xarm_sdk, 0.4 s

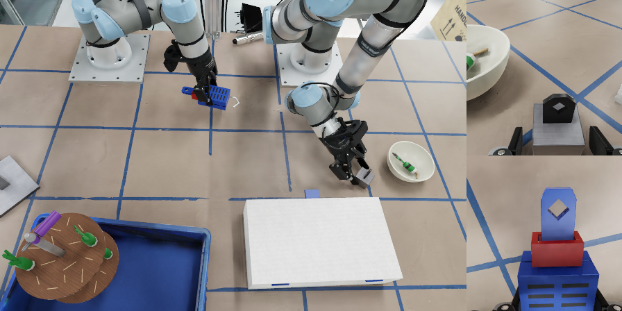R 236 2 77, 7 25 -97, -97 25 0, 63. L 485 448 20, 54 63 -56, 76 -65 -1, 66. Camera 878 10 813, -50 6 -86, 2 100 6
right.set_servo_cartesian([236.4, 1.7, 77.0, -179.8, 15.0, -104.6])
right.set_gripper_position(607)
left.set_servo_cartesian([484.7, 448.4, 20.5, -179.3, -56.1, 48.5])
left.set_gripper_position(635)

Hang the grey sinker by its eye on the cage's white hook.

right.set_servo_cartesian([236.5, 1.7, 76.8, -179.8, 15.0, -104.6])
right.set_gripper_position(221)
left.set_servo_cartesian([486.5, 449.6, 18.8, -179.3, -56.1, 49.0])
left.set_gripper_position(250)
